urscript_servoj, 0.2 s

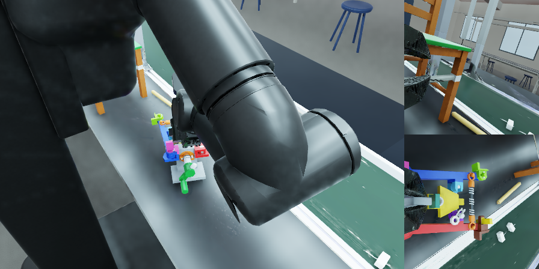R joints 0 -62 66 -139 -25 37 -12, 147 -40 141, 27 59 -76, 91 -40 1, 12. L joints 59 42 -33 -116 -11 30 87, 77 358 192, 84 52 -17, 2 -34 -94, 27. Camera -169 -601 717, 42 62 -66, 83 -56 0
servoj([-0.0048, -1.0779, 1.1601, -2.4332, -0.4430, 0.6487, -0.2071]) # right
rq_move(222) # right
servoj([1.0286, 0.7253, -0.5785, -2.0281, -0.1837, 0.5288, 1.5170]) # left
rq_move(183) # left

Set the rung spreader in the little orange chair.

servoj([-0.0796, -0.9766, 1.1976, -2.4422, -0.3921, 0.7361, -0.1303]) # right
rq_move(255) # right
